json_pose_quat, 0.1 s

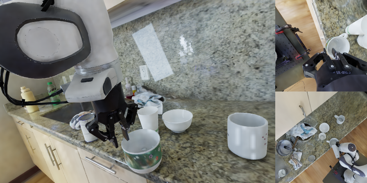R 341 -138 294, 18 12 -98, 86 -51 9, 30. Camera 89 -351 499, 86 45 -25, 42 -89 -18
{"arm": {"position": [0.341, -0.138, 0.294], "rotation": [0.007, -0.861, -0.496, -0.106], "gripper": 0.030}}

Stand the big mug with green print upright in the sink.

{"arm": {"position": [0.344, -0.138, 0.269], "rotation": [0.007, -0.861, -0.500, -0.097]}}
